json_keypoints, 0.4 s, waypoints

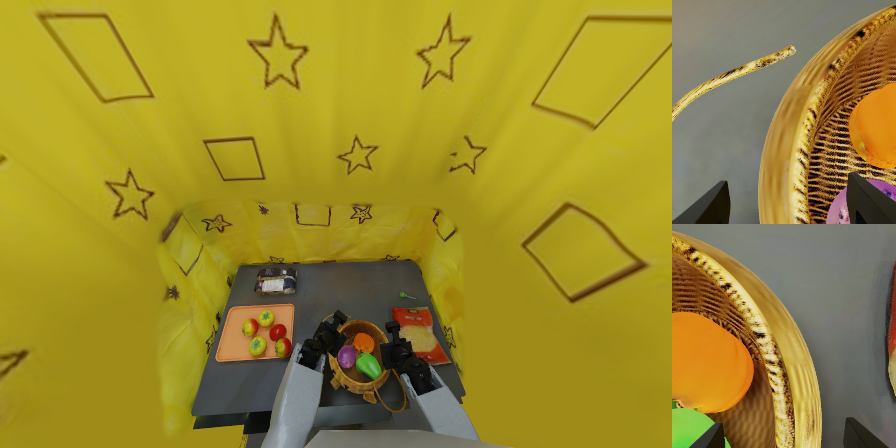R 344 -133 146, 55 13 -83, 20 -98 -3, 49. L 389 48 146, 51 -42 -75, -62 -78 2, 49. Base. Camera 158 61 985, 69 0 -73, 0 -100 0
{"right": {"points": [278.0, -149.4, 245.1, 336.7, -99.3, 146.9, 350.8, -167.3, 145.2]}, "left": {"points": [327.9, 98.8, 236.0, 367.1, 21.3, 146.3, 410.1, 75.2, 145.0]}, "base": [0.0, 0.0, 0.000]}

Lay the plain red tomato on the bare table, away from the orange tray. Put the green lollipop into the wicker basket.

{"right": {"points": [282.2, -172.9, 300.8, 344.8, -121.3, 205.4, 358.9, -191.5, 203.5]}, "left": {"points": [332.1, 120.6, 296.2, 370.4, 40.9, 207.1, 416.2, 98.0, 205.8]}}
